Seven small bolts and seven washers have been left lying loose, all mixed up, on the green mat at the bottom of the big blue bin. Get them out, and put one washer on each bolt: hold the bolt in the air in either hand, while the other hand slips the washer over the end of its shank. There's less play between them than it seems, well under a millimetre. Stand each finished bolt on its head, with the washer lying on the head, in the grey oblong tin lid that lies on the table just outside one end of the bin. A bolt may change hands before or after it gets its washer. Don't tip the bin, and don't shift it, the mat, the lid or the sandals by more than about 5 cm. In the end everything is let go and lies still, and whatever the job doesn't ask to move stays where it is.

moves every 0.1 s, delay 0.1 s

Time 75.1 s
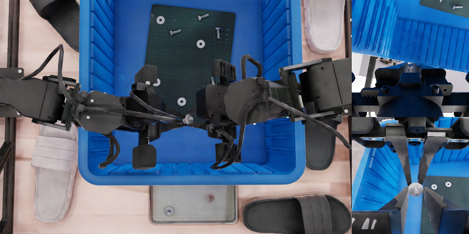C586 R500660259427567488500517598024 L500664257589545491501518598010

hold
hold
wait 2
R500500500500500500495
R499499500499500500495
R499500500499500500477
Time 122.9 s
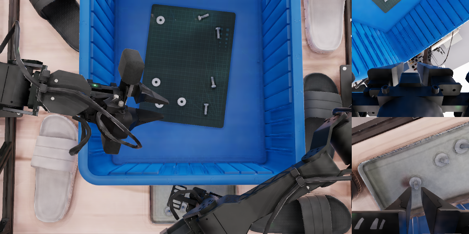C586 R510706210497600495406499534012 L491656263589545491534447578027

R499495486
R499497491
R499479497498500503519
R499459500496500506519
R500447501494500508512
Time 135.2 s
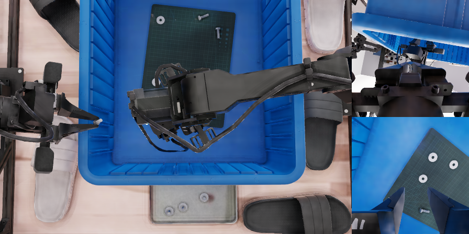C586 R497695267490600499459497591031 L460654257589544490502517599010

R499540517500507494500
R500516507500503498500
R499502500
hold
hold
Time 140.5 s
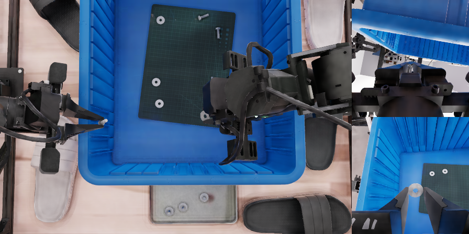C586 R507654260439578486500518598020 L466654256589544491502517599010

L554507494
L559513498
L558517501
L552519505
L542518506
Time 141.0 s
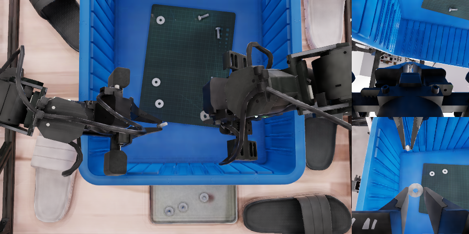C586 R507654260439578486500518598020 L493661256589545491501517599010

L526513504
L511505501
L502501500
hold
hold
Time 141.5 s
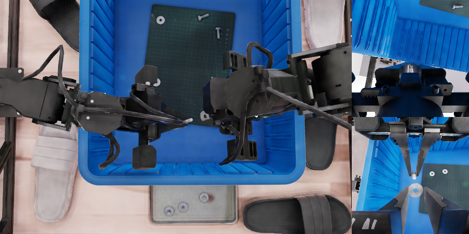C586 R507654260439578486500518598020 L500664257589545491502517598010

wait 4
R498501500500500501490
R495504499500501504490
R490506499500502509490
R489508499500502511490
R491507499500502510490
R495505500500502507490
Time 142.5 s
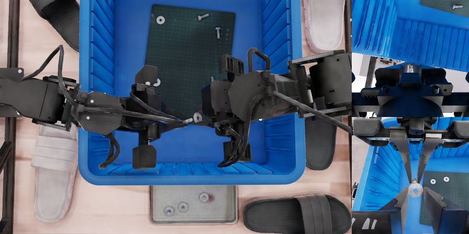C586 R503657260429569487500518598020 L500664257589545491502517598010

R498502500
hold
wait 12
R500501500
R501503499
R500503499
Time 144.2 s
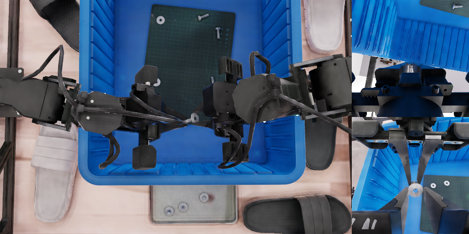C586 R503657260427567488500518598020 L500664257589545491502517598010

R499502500
R498502500
R498502499
R498502499
R499501500
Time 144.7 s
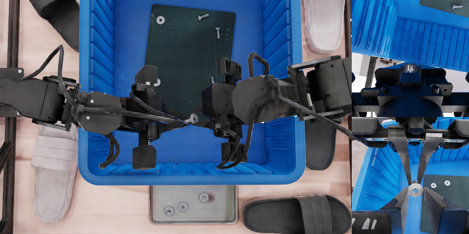C586 R502658259426567488500518598020 L500664257589545491502517598010

R499502500
R498503500
R498502499
R499502499
hold
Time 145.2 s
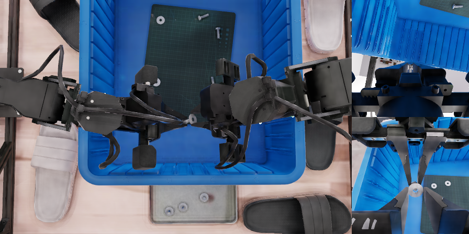C586 R502659259426567488500518598020 L500664257589545491502517598010

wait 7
R499500500
hold
R498501500
R497500501
R497501499500500499490
R498501500500500498490
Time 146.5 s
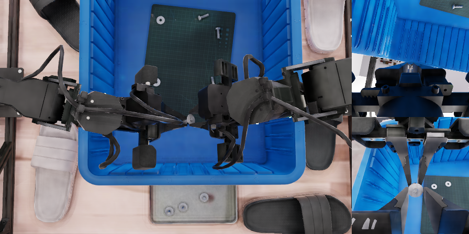C586 R501660259427567488500518598020 L500664257589545491502517598010

R499501499
R499502499
R499502499500499498490
R498503500
hold
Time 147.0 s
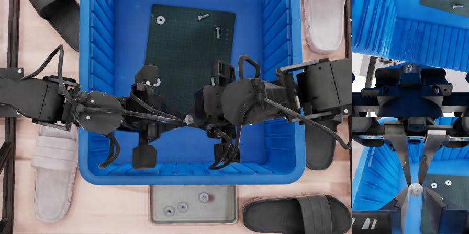C586 R500661259429569488501517598020 L500664257589545491502517598010

hold
hold
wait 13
R500499500500500500514
R500501500500500499505
hold
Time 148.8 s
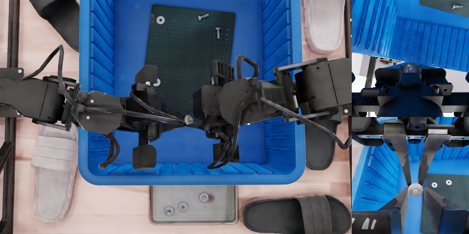C586 R500661259429570488501517598027 L500664257589545491501517598010

hold
hold
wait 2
R500500500500500500495
R500500499500500500495
R500500500500500500477
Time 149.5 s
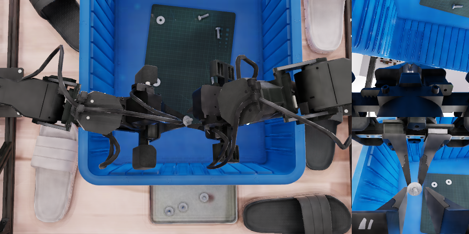C586 R500661259429570488501517598021 L500664257589545491502517598010

R500500500500500500479
R500500500500500500490
hold
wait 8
L500500499500500500519
L500501499500500500519
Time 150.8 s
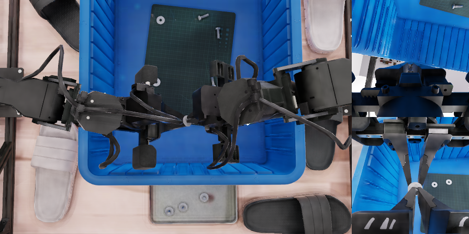C586 R500661259429570488500517598003 L500664257589545491502517598012

L500500500500500500516
hold
hold
hold
hold
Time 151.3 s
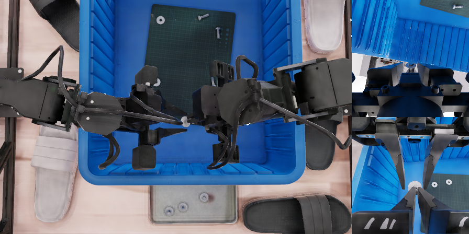C586 R500661259429570488500517598003 L500664257589545491502517598028

L491494501
L482488502
L477481513
L476478523
L485485518
L495495505
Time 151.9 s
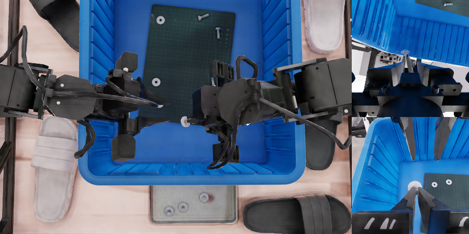C586 R500661259429570488500517598003 L491656263589545491501518598028

hold
hold
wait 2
R502485484496500501497
R503470469493500502497
R505463459491500503497
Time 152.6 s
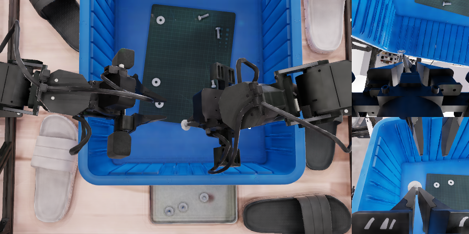C586 R500656253429568484500522598003 L491656263589545490502518598028

R505465458491500503497
R505469457490500502497
R505469456490500502497
R505470456490500501497
R504469455489499501497
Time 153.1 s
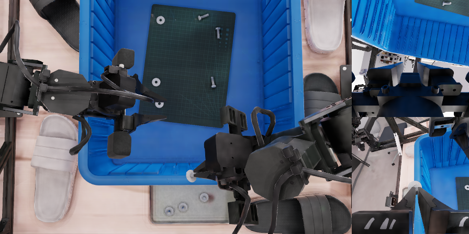C586 R502641233426563475499535594003 L491656263589545490502517598028

R505470455489499501497
R505470455489499501497
R505471455489499500497
R505470455489499500497
R505471454489499499497
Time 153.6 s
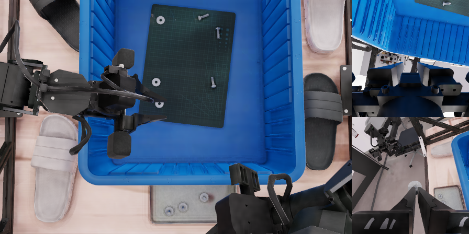C586 R504625207426556462497553585003 L491656263589545490502517598028

R505471454488499499497
R503482473492499499497
R501494492
R499501502
hold
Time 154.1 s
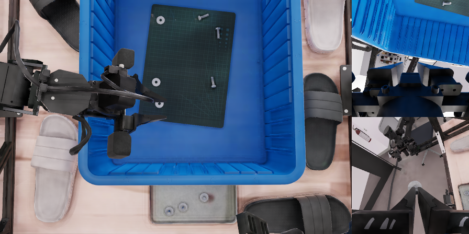C586 R506618195427553456497562579003 L491656263589545490502517598028

hold
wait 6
R496512497503500498497
R488545491511499492497
R480588487520497485497
R479623488526494478497
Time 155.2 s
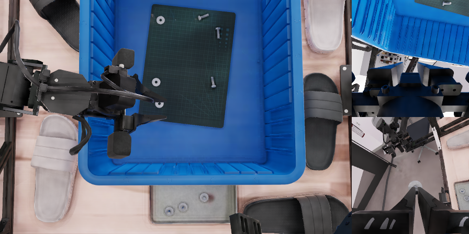C586 R502635193434565463501551586003 L491656263589545490502517598028

R486642496529493473497
R497643505529492471497
R507628513526492473497
R513601516520494478497
R511562512512496486497
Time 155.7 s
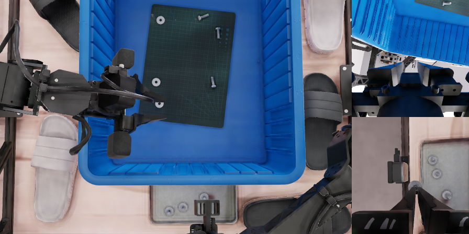C586 R504699197475597495501506600003 L491656263589545490502517598028

R505525505505498494497
R500504501
hold
hold
hold
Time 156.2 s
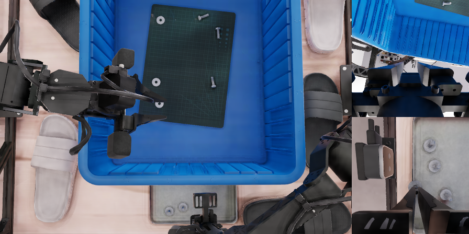C586 R505705199480598499500502600003 L491656263589545490502517598028

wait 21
R500501506
R501502513
R500502510
R500503507
R501504507
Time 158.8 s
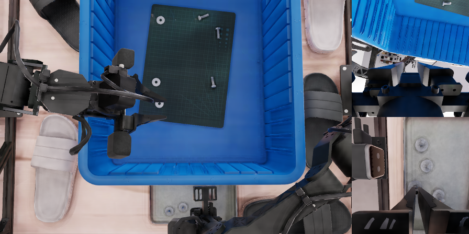C586 R505706203480598499500501600003 L491656263589545490502517598028

R501508508501500499497
R500508507
R500509504
R500510502501500499497
R500507501
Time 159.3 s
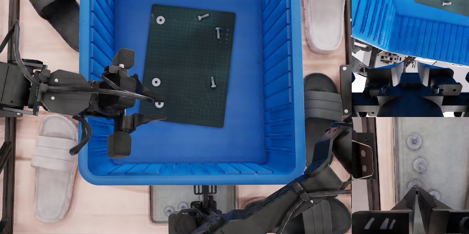C586 R505710206481598499501501600003 L491656263589545490502517598028

R499506501
R500505500500500500514
R500502500500500500510
R500501501500500500508
hold
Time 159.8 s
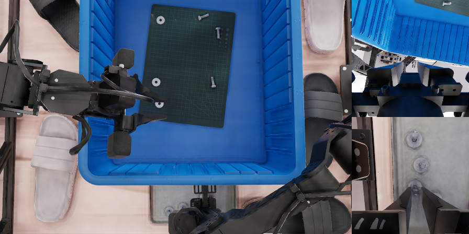C586 R505712206481598500500500600012 L491656263589545490502517598028

hold
hold
R503491500
R505480499
R502482494
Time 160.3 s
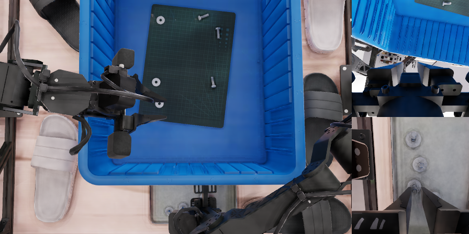C586 R506708206481598500500500600012 L491656263589545490502517598028

R498490489
R497496486499500501500
R497496486
R497496490
R499476496497502503519
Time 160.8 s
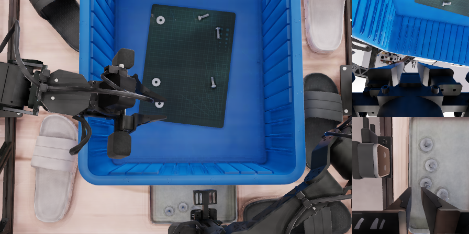C586 R505705200480598499500501600012 L491656263589545490502517598028

R499456500494504506519
R499444502492504508512
R500444503491504509500
R503447506492504508500
R504447508493505508500
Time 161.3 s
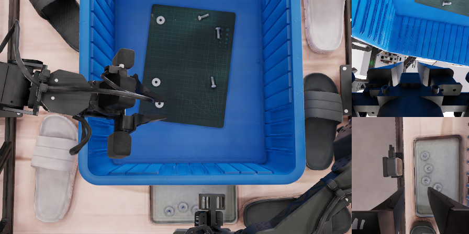C586 R504680200468594488505514599031 L491656263589545490502517598028

R505447512495501508500
R507448515496498508500
R509450521498497508500
R510452524498497508500
R513455527499496507500
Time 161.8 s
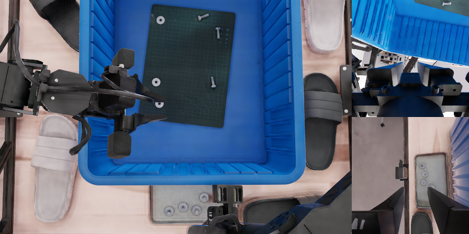C586 R507657206457588482502521598031 L491656263589545490502517598028

R513458530500497507500
R515461533501497506500
R516462535502497506500
R517463537502497506500
R517464538501497507500
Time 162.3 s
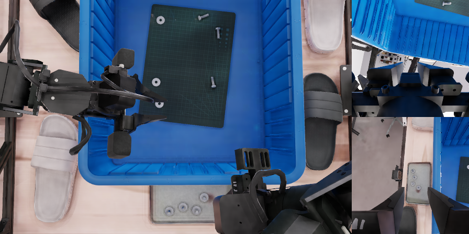C586 R514634224447583480494520598031 L491656263589545490502517598028

R518466538501497507500
R519468539501497507500
R519469540502497507500
R519469541502497508500
R511482524501499505500
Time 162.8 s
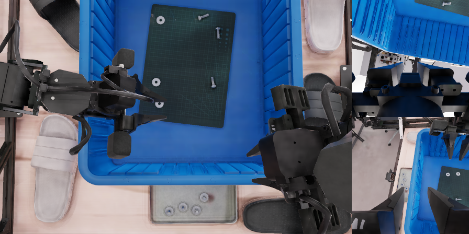C586 R523617244439576478486517597031 L491656263589545490502517598028

R504494508
hold
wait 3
L501501500499500500500
L505503502497498503500
L511506503493496506500
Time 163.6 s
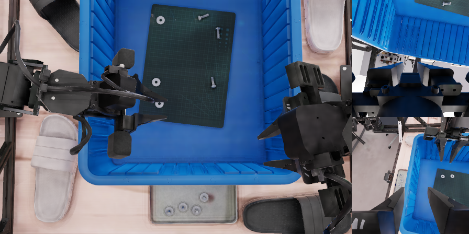C586 R524615246438575477485518597031 L491656263589546491501518598028

L518508505490493509500
L522512507487490512500
L525515510484487514500
L528519512482485515500
L529524514481483517500
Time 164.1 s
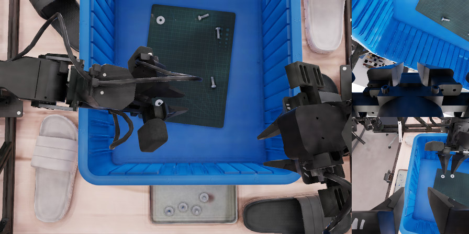C586 R524615246438575477485518597031 L503663267579562494476539589028

L528528516480480518500
L526532518480478519500
L525535519480476519500
L521537520481475519500
L517538521482474518500
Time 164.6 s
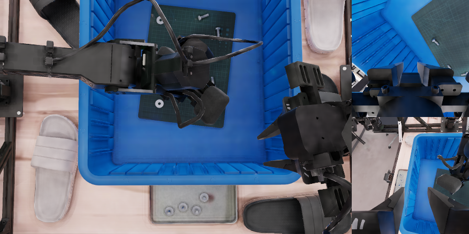C586 R524615246438575477485518597031 L515680276556582497432548555028

L513539522483474517500
L510538521485474516500
L506537520487475516500
L502533518489477514500
L500528515491480512500
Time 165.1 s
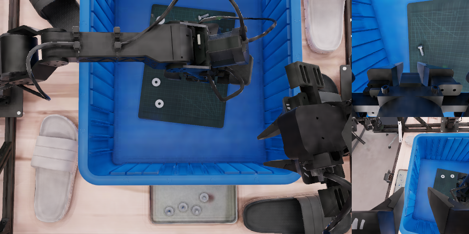C586 R524615246438575477485518597031 L519697286535594496407535512028

L499524512493484509500
L498517509495488507500
L499510505497493504500
L499504501499497502500
hold
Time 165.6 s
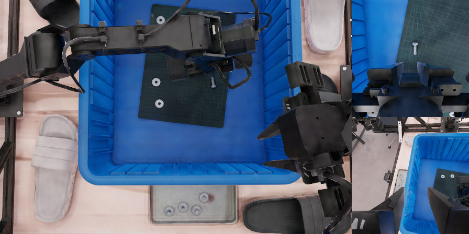C586 R524615246438575477485518597031 L518706291523597494403523489028

hold
hold
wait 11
L500500495
L500502488
L500502485
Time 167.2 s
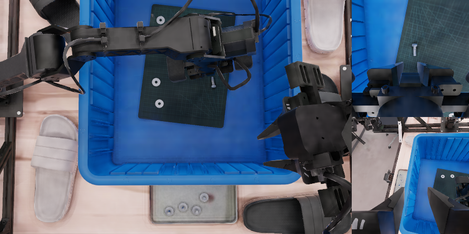C586 R524615246438575477485518597031 L518707289523597494403522489028

L500503486499500501500
L500505487
L500503493
L500506495500500501500
L500508494500500502500
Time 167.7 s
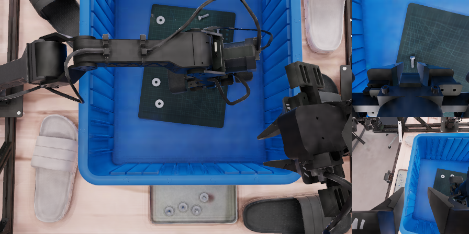C586 R524615246438575477485518597031 L518708284522597493403521489028

L500510494
L500509495
L500509498
L499508499
L500506500500500501472
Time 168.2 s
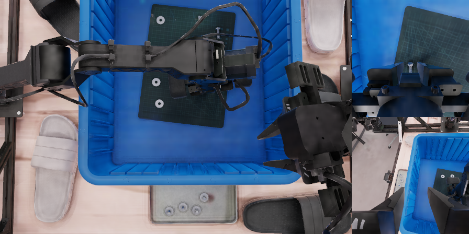C586 R524615246438575477485518597031 L518713281521598493403520489028

L500503500500500501472
L500502500500500500484
L499501500500500500491
L499494500500500501491
L500485500500500500491
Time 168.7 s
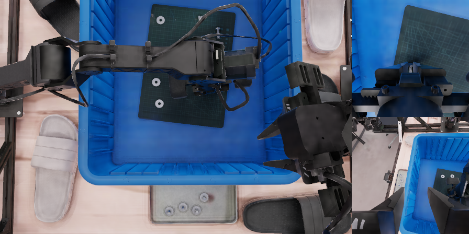C586 R524615246438575477485518597031 L519713281520598493403520489010

L498474500503506496491
L496468499506513493491
L493466498508516491491
L490466496508516491491
L485469495508516492491
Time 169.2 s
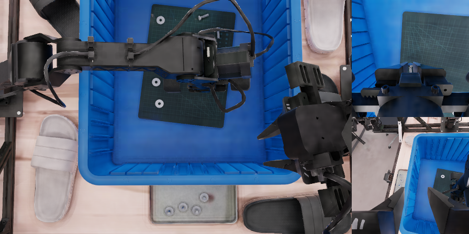C586 R524615246438575477485518597031 L516698281529596497405529509010

L483469494508516492491
L480471493508516491491
L479471492508516491491
L477474492509515491491
L475474492509515491491
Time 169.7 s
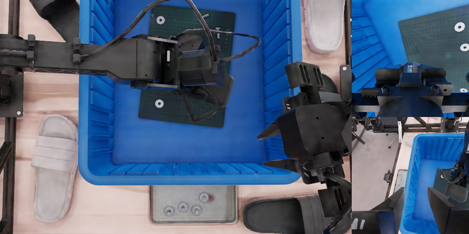C586 R524615246438575477485518597031 L506683277542591499417539539010

L474475491509515490491
L474475491509515490491
L473475490510515490491
L472475490510515491491
L471475490510514491491
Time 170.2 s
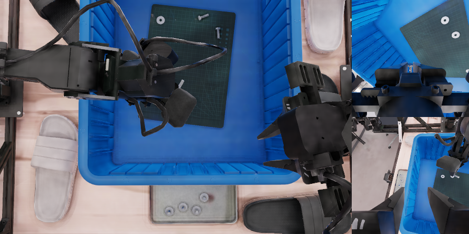C586 R524615246438575477485518597031 L493670272557582500438543566010

L471476490510514490491
L470476490510514489491
L469476489510514490491
L469476489510513490491
L469475489510512489491
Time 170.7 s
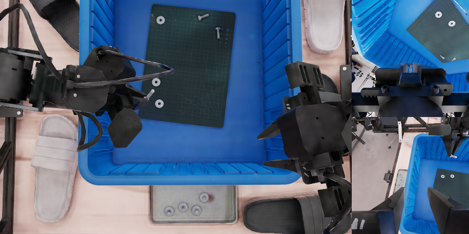C586 R524615246438575477485518597031 L478658267570571497464539585010

L467476488511512489491
L466476488511512488491
L466475488511512488491
L465475488511512488491
L464475487511511488491
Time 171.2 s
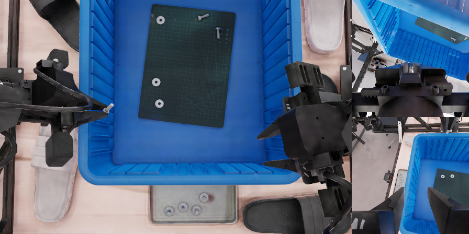C586 R524615246438575477485517597031 L462645260582556492490527596010

L463476487511511488491
L478485493507506493491
L493495498503502497491
hold
hold
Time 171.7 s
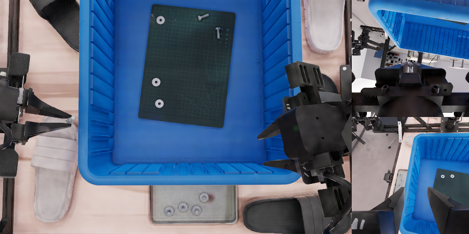C586 R524615246438575477485517597031 L453638257587548490502517599010

hold
hold
R495504500501500499500
R481517501503500496500
R462536503507500492500
R446556506509500489500
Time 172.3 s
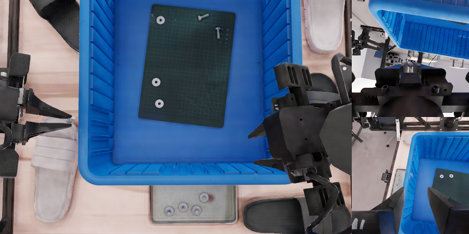C586 R519620246440577480486515598031 L453639257587548490502517599010

R438574513510499486500
R436590520511499483500
R441602528510498481500
R450608533509498481500
R463609537507498481500
